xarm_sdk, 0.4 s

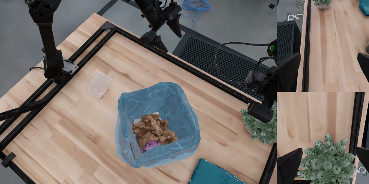R 275 -248 163, 0 0 -100, 100 -1 0, 79. L 294 89 213, -4 -75 -66, -100 6 0, 79. Camera -110 -60 710, 33 25 -91, 57 -82 -1
right.set_servo_cartesian([275.4, -247.8, 162.5, 179.8, -0.2, 89.6])
right.set_gripper_position(846)
left.set_servo_cartesian([294.1, 88.5, 213.2, -179.9, -48.5, -93.3])
left.set_gripper_position(846)

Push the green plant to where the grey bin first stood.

right.set_servo_cartesian([274.8, -246.9, 169.2, 179.9, -0.2, 89.7])
left.set_servo_cartesian([294.0, 88.6, 213.1, -179.8, -48.5, -93.4])
left.set_gripper_position(848)
